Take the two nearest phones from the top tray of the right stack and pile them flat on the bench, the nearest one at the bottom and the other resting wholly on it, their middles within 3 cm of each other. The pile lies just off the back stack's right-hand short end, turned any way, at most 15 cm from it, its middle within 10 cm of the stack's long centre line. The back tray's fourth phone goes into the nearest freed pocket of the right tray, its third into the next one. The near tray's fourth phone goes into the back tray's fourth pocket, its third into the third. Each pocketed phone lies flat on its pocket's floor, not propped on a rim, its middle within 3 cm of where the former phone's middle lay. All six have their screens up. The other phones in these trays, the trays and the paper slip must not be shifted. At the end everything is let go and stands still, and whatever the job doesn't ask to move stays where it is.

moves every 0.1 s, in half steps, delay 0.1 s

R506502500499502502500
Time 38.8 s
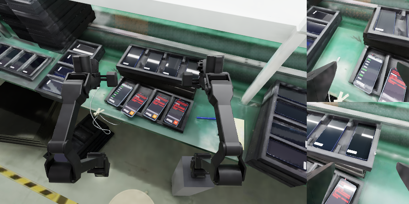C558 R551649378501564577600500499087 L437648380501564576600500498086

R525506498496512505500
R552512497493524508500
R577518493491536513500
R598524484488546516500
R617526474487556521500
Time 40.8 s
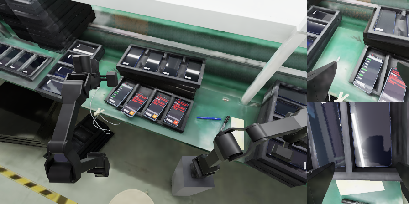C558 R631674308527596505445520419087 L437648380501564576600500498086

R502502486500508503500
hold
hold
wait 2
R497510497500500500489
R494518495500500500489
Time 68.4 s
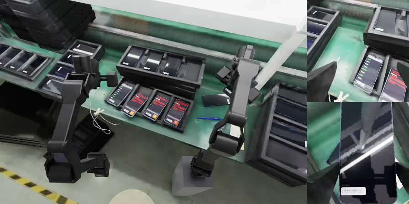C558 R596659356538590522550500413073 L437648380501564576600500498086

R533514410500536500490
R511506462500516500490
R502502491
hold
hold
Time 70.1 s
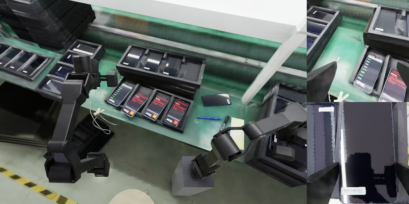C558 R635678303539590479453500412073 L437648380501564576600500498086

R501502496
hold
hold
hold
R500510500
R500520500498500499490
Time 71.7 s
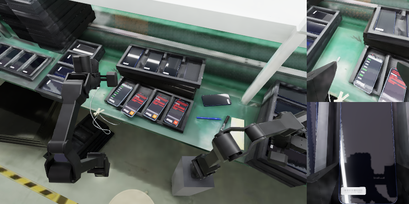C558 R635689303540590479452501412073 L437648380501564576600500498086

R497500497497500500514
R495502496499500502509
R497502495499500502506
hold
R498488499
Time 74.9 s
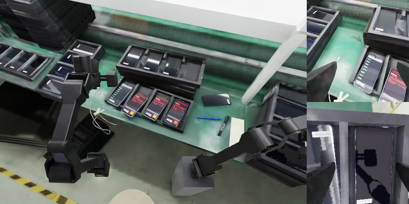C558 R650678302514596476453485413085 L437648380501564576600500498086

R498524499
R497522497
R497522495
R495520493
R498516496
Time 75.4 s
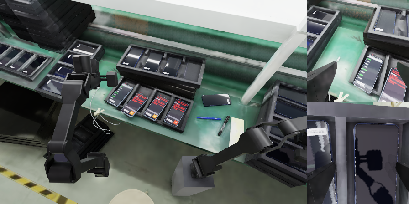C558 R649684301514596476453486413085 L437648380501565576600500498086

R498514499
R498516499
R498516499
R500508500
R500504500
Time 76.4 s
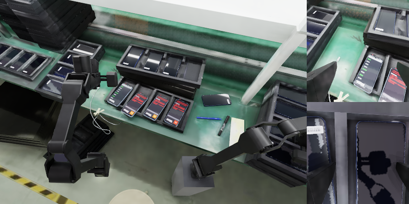C558 R650687301514596476453485413086 L437648380501565576600500498086

R502502504
R500492500
R498480499
R499466502
R499458504
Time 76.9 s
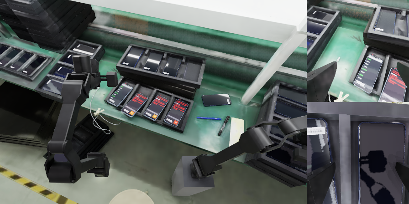C558 R650684302514596476453485413085 L437648380501565576600500498086

R508456515
R515460529501500498500
R511478520
R503492505
hold
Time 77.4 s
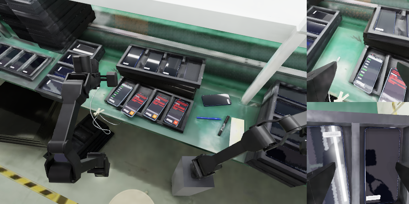C558 R652676306515596477453486413085 L437648380501565576600500498086

hold
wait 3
R513506519502500494500
R537512558505498478500
R554516594510498467500
R545512583511500472500
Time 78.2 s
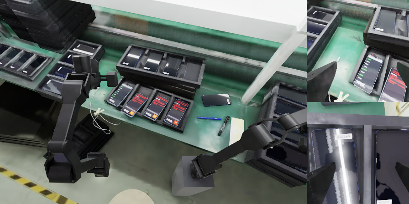C558 R656678313524595479453492412085 L437648380501564576600500498086

R520506541506500487500
R505502507
hold
hold
hold
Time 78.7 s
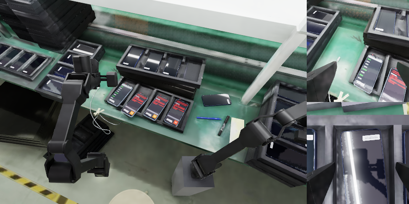C558 R660679321532593483452500412085 L437648380501564576600500498086

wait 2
R503502500500500500479
R507506498500500500479
R506516500500500500490
R503522500500500500508
R500526500
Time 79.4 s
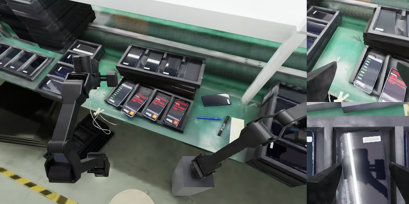C558 R661681321532593482452500412065 L437648380501564576600500498086

R500522500
R500520500
R500520500
R501512498
R500506500
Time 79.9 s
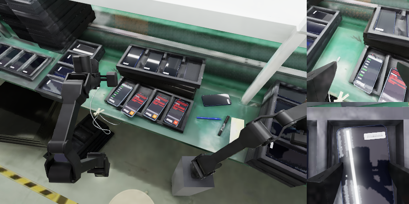C558 R661687321532593482452500412063 L437648380501564576600500498086

R500502500500498500517
R500500500500500500517
R500500500500500500507
hold
hold
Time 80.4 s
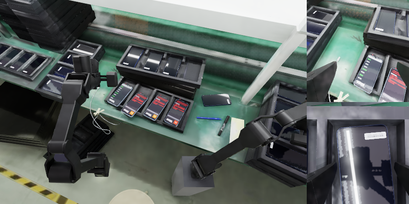C558 R661687321532593483453500412081 L437648380501564576600500498086

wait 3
R500502500
R500504500
R500508500505500510500
R500510500510500519500
R500508500515500523500
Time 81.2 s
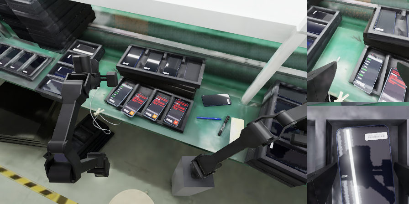C558 R661688321529594484452500412080 L437648380501564576600500498086

R499508502513498525500
R500504500507500514479
R500500500502500504479
R498500499500500500483
R500500497500500500485
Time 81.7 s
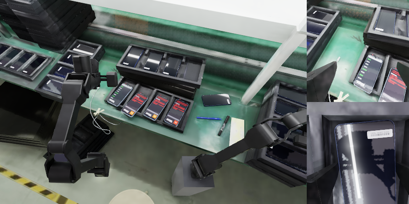C558 R661689321517598491453500412074 L437648380501564576600500498086

R498500499499500502485
R501502498499500502485
R502492501500504500490
R502484501500506500490
R500466500498508496490
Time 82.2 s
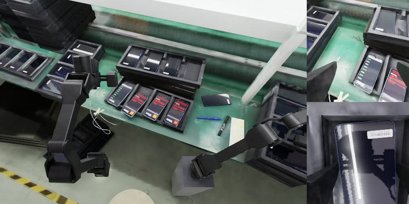C558 R661688321516598491452500412074 L437648380501564576600500498086

R499450502497506492490
R499444502493504486490
R500442503490500481490
R474450499492490485490
R450454500495480493490
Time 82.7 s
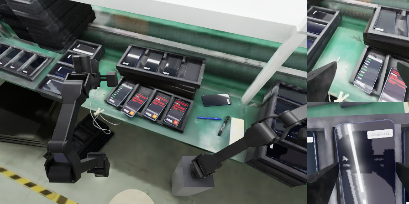C558 R660675321527595484450500413074 L437648380501564576600500498086

R431454501498472499490
R421448503500468497490
R416444502498468496490
R418446503498468496490
R418448501498468496490
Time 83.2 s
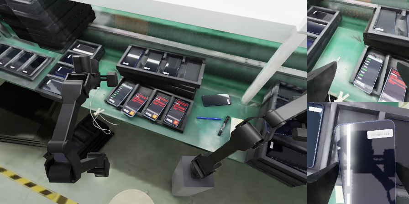C558 R642664321531594491472500404074 L437648380501564576600500498086

R416448502500468497490
R424450503500470497490
R429454503500472497490
R459474502498484499490
R486490501
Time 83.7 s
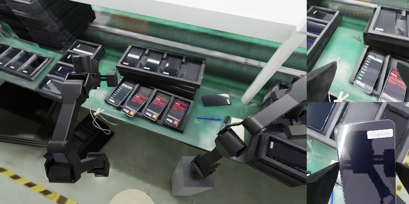C558 R624652321535594499497500400074 L437648380501564576600500498086

hold
hold
hold
R503508515
R504536556505498504490
R497576608508498509490
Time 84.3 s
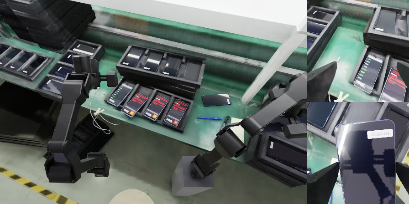C558 R623654325535594499498500400074 L437648380501564576600500498086

R479612651507498514490
R448638674505500515490
R415652672504500517490
R391652652501500514490
R383638618501500511490
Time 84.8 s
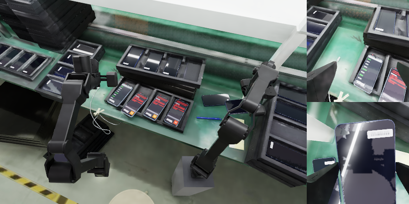C558 R608688365523597503498504400074 L437648380501564576600500498086

R397610580499500507490
R432568542
R470528516
R495506503
hold
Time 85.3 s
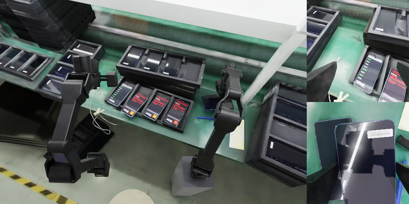C558 R593703375520598502498503400074 L437648380501564576600500498086

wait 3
R505502510
R506506518
R506510524
R505510522
R506510521
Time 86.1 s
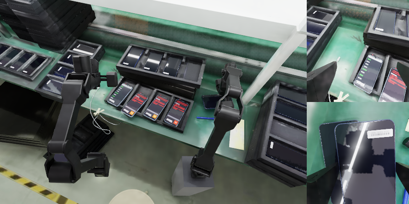C558 R594705380520598502498503400074 L437648380501564576600500498086

R506510521
R506508524
R506508524
R506508524
R506508524
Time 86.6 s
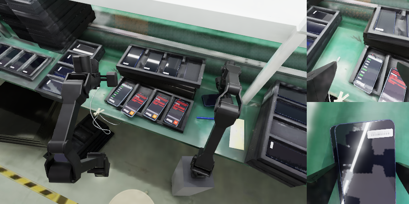C558 R596707385520598502498503400074 L437648380501564576600500498086

R504512520
R506514518
R502520510
R500524506
R500522500
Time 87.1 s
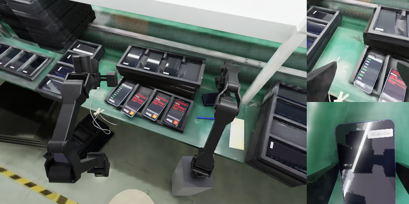C558 R597711389520598502498503400074 L437648380501564576600500498086

R500518500
R498510499
R500506497
R498506496497500500514
R500506494497500500512
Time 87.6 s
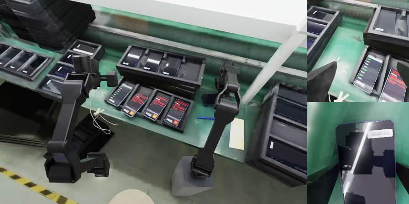C558 R597712389520598503498503400075 L437648380501564576600500498086

R498506496497500500510
R500504497
R498486499
R497470497500498500500
R484446491500484500500
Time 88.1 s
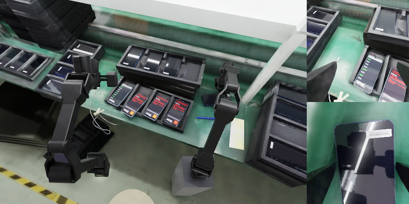C558 R597712388520598502498502400085 L437648380501564576600500498086

R469432487500472500500
R462424483498464499500
R460422482498464499500
R460420479498464499500
R460420479500462500500
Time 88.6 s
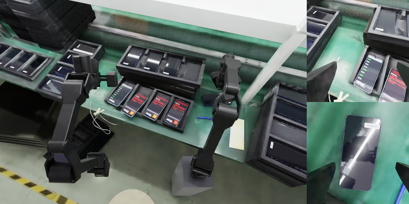C558 R588691385520598507526502403085 L437648380501564576600500498086

R460420479500462500500
R462418480500462500500
R463424482498464499500
R462426483498466499500
R478458489498480499500
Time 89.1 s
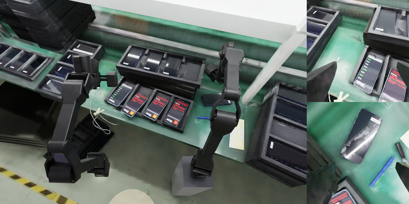C558 R579671380517598513555502416085 L437648380501564576600500498086

R493486496500492500500
R501504498
hold
hold
hold
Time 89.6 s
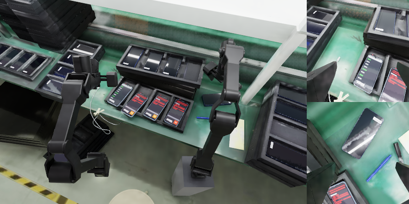C558 R578670380517598514558502418085 L437648380501564576600500498086

hold
R490500515501496498500
R461500551505482494500
R421498595513466485500
R376498626518452479500
R339500633522446477500
R313498619524444478500
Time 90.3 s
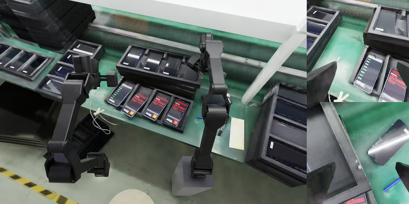C558 R555670402522593531580501440085 L437648380501564576600500498086

R309500594526450482500
R333498562522460487500
R392500534514476493500
R458498512505490497500
R496498505
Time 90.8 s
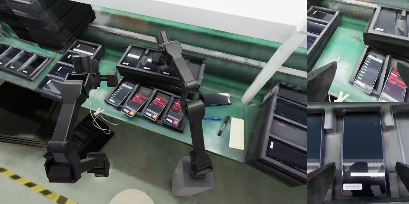C558 R521670416518585550594500466085 L437648380501564576600500498086

hold
hold
hold
hold
R500510500497500500500
R501520498496500502500
